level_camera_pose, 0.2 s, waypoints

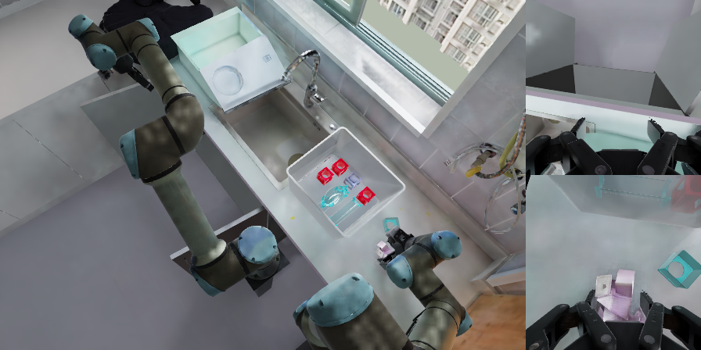R 434 1175 247, -15 98 14, 69 0 72, 68. L -450 1030 874, 37 93 6, -63 20 75, 88. Camera 1928, 0 91 42, 100 0 0
R608794312485598514569500572068 L388758468537593506437520575088

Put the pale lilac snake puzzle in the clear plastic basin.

R608797312485598514569500572068
